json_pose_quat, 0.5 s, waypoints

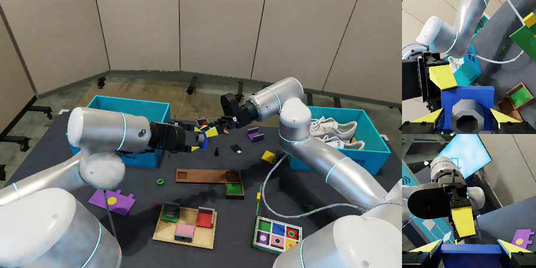R 702 13 309, -54 83 -14, 75 39 -54, 60. L 681 39 304, 45 -79 -42, -62 7 -78, 48. Camera 15 -3 911, 75 3 -66, 7 -100 4
{"right": {"position": [0.702, 0.013, 0.309], "rotation": [0.641, -0.536, -0.532, -0.136], "gripper": 0.060}, "left": {"position": [0.681, 0.039, 0.304], "rotation": [0.003, 0.419, -0.731, 0.538], "gripper": 0.048}}

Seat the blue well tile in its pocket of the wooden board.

{"right": {"position": [0.703, 0.012, 0.310], "rotation": [0.642, -0.536, -0.531, -0.137], "gripper": 0.049}, "left": {"position": [0.683, 0.035, 0.301], "rotation": [0.004, 0.415, -0.733, 0.539], "gripper": 0.026}}
